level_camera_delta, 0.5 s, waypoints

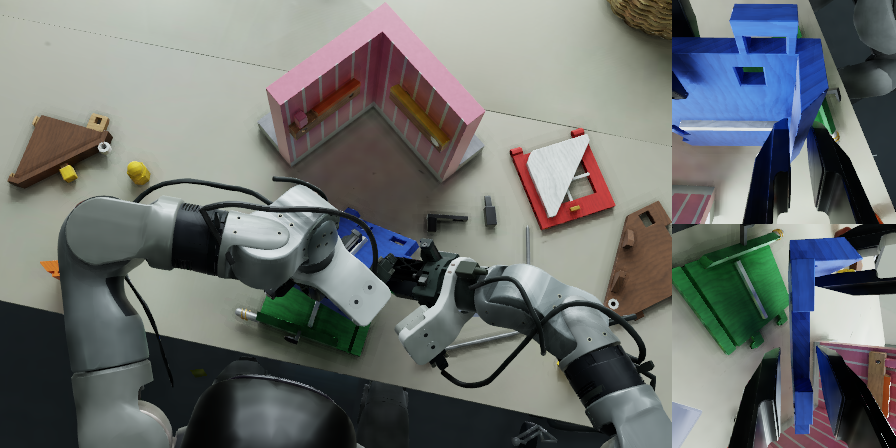R 57 811 152, -74 62 24, -44 -73 52, 23. L -16 817 133, 9 97 -21, -66 -10 -74, 10. Camera 936, 0 97 25, 100 0 0

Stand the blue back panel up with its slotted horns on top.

R498500499500499501477 L499501498499500500490
